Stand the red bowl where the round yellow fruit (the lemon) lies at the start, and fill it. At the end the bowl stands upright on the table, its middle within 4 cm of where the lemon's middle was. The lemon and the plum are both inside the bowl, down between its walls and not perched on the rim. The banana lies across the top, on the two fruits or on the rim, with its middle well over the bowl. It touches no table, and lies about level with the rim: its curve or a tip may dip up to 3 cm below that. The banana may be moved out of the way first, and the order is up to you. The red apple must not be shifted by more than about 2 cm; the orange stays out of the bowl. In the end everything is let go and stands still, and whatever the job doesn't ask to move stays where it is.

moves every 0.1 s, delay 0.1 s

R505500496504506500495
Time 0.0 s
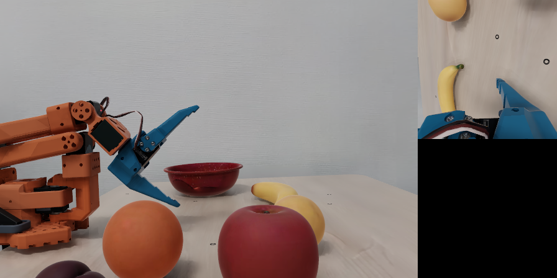C502 R493523366568573501428568486116

R509499493508513501495
R510500491509515502492
R512498491509514501495
R512499491509514501493
R512499491509515501495
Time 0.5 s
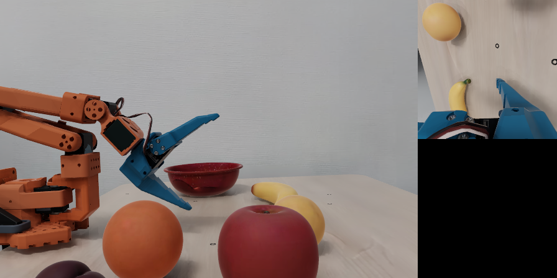C502 R498524361566575495427566515107

R512499491509515501492
R513498491509514500494
R513498490509514500492
R513498490509514500494
R514498490509515499492
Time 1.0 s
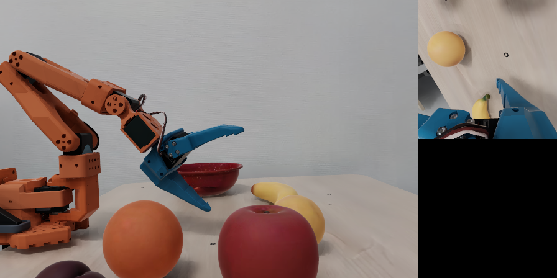C502 R504524357563577490434560545096

R514499489509515499494
R513499489509514500492
R512499491508513500494
R509499493506509500500
R507499494504507500494
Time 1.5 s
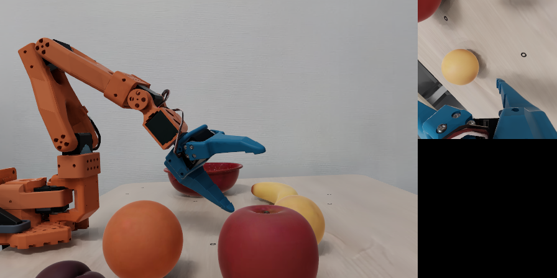C502 R510524352561578486448553567086

R507498495504507499495
R506499495504506500500
R506499495504506500500
R505500496504506500500
R503499499502503500500
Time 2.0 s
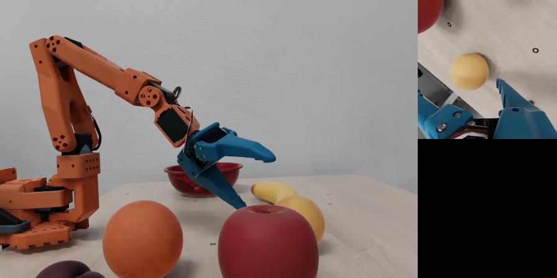C502 R513524349561578485457549576082

R502498502500499500500
R502498502
R502499501
R502498501
R501498501
R501499501
hold
R501498501
R501498500
hold
R501499501
hold
R501499501
hold
R501498501
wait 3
R508505501
R515510501500499499500
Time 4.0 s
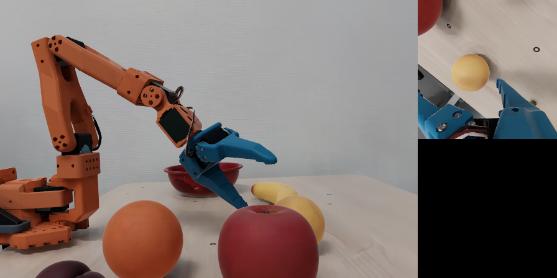C502 R514524349560578485457548576082

R515515500
R515516499
R513514499
R511511499
R508506499500500499489
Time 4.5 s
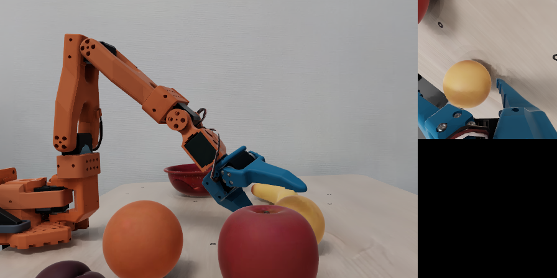C502 R521532348560578485456548576082

R506503499500501499489
R506501498500501499477
R506499496500501499482
R504499496500501500465
R502502498500501501473
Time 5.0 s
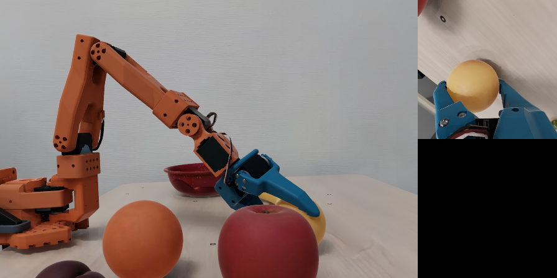C502 R524531347563576484458550576056

R500502499500501501460
R499502499500501501460
R498487499501501501460
R497472499
R503459506500498499490
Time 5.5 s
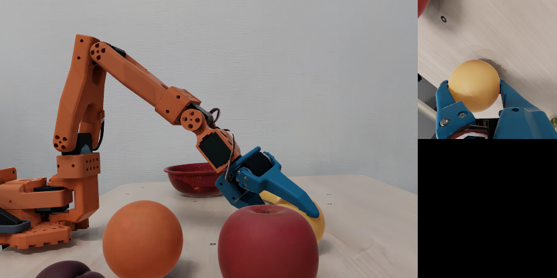C502 R522529347558580485455546577055

R508450512500496497490
R511466522501493496490
R513486533502490496490
R512496536502489499490
R508497522501493500490
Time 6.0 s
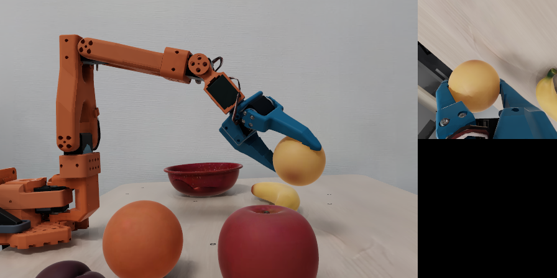C502 R528514358563577494449547572055

R504499522502494500490
R505499531502492499490
R506499538502489499490
R504498523501493500490
R502499523501494500490
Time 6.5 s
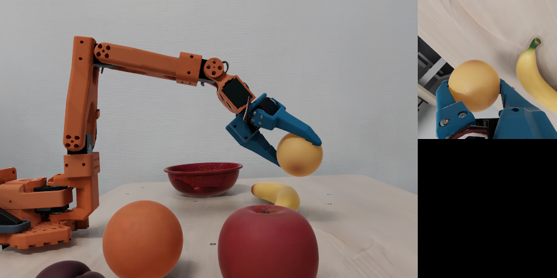C502 R530514371563578505439545566055

R501498532502492499490
R501498539502489499490
R501498523501494500490
R498499523502494500490
R496498532502492499490
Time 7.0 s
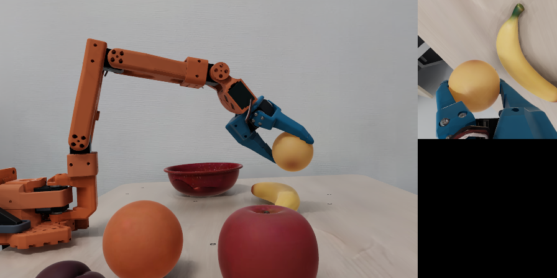C502 R531514385561578515432543559055

R495498538502489500490
R497498523501494500490
R495499523502494500490
R492499530502492500490
R489499537502490500490
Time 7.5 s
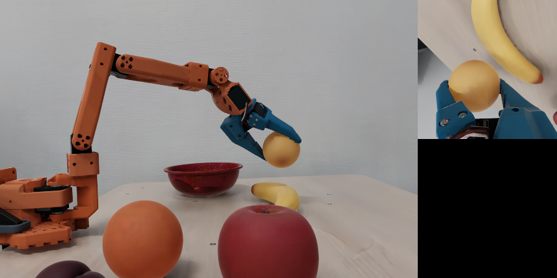C502 R528514400558577526423541549055

R494498522502494500490
R492498522501494500490
R487499530502492501490
R484499535502490501490
R491498521501494500490
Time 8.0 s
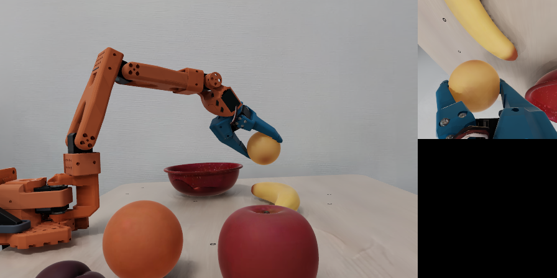C502 R523514415552577536416539539055

R489498520502494500490
R483497528502492501490
R478497533502490501490
R487497521502494500490
R485498520501494501490
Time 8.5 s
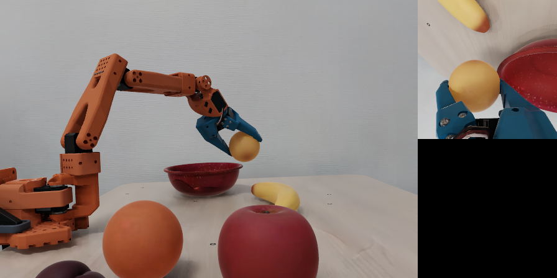C502 R516514427547577544412537529055

R479497525502492501490
R475497529502490500490
R484498519501494501490
R486498515501495501490
R485498515501494500490
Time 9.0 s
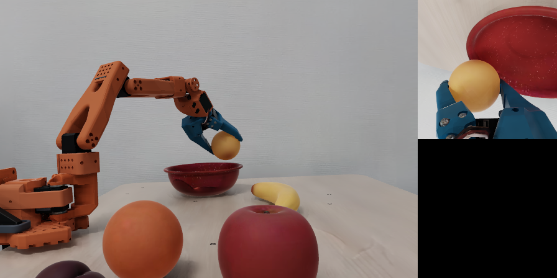C502 R507513437540577550408535520055

R484498515501494500490
R486498512501496501490
R490498510501497501490
R491499509501497500490
R492498507
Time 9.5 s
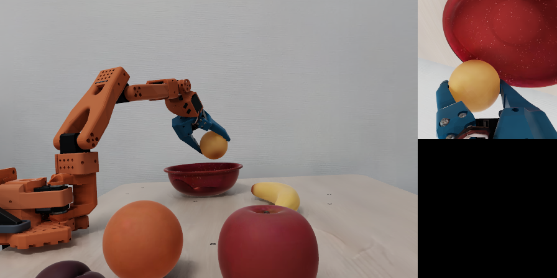C502 R501513443535577553407534513055

R493498506501498500490
R495498506
R498500503
R501504499
R501502499
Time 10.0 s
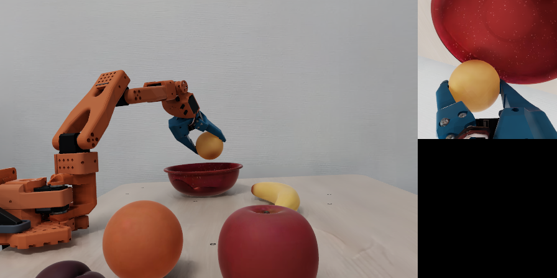C502 R500516444533578553406533511055

hold
R500496502
R500497501
R500497502
R500496502
R500496501
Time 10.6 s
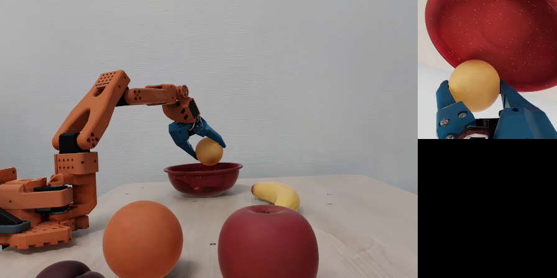C502 R499516444533579552406532511055

R500497501
R499498501
R499498501
R500498501
R500496501
R500497501
R500496502
R500498501
R500497501
R500498501
R500498501
R500497501
R500498501
R500497501
R499497502
R500498501
R500497501
R499498501
R499498501
R502507502501500500490
R504516504
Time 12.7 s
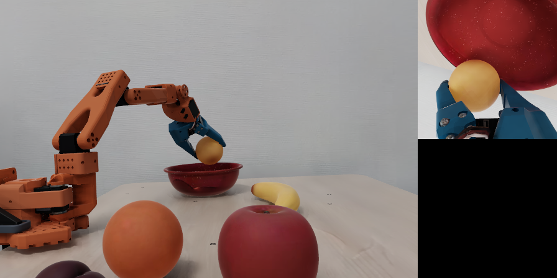C502 R500516444534577554406533511055

R503523504
R502526502499500501490
R501521501
R500516501
R500511501
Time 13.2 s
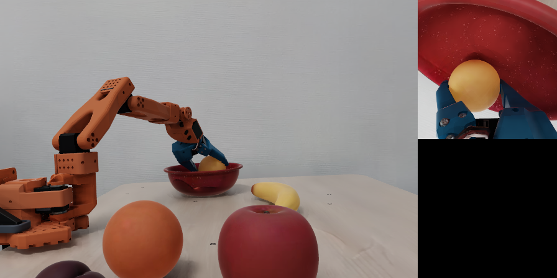C502 R501528445533579553406532511055

R500505501
R499503501500500500514
R499501501500500500508
R498500501501499500513
R497501501501499500508
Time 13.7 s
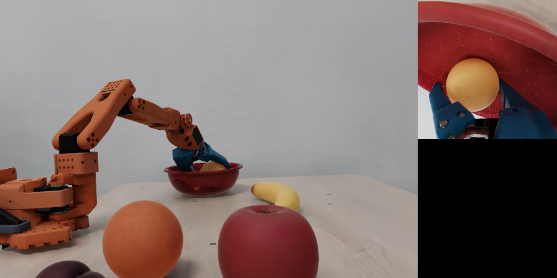C502 R501530445533578553406532511064

R491487490500499500505
R486469480
R488462482500497498500
R491466486496494496500
R492481488493489494495
